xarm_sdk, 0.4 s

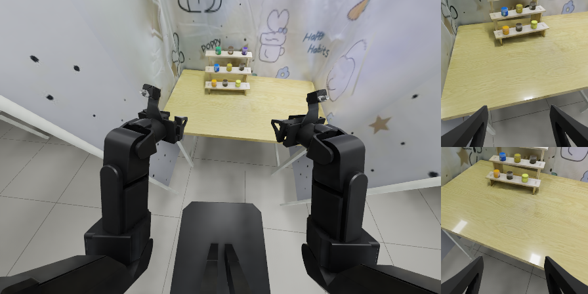R 485 -169 271, 85 26 -45, 30 -96 0, 60. L 486 170 270, 85 -26 -45, -29 -96 -1, 60. Base. Camera 218 26 573, 48 0 -88, 3 -100 1
right.set_servo_cartesian([485.0, -169.2, 270.8, -179.7, -63.2, 17.0])
right.set_gripper_position(511)
left.set_servo_cartesian([485.9, 170.4, 270.0, -179.2, -63.2, -17.7])
left.set_gripper_position(514)
base.move(0.0, 0.0, 0.0)

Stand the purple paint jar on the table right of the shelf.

right.set_servo_cartesian([485.0, -169.3, 270.6, -179.7, -63.1, 16.9])
right.set_gripper_position(505)
left.set_servo_cartesian([485.9, 170.4, 269.9, -179.2, -63.0, -17.5])
left.set_gripper_position(510)
base.move(19.3, -7.0, 0.5)
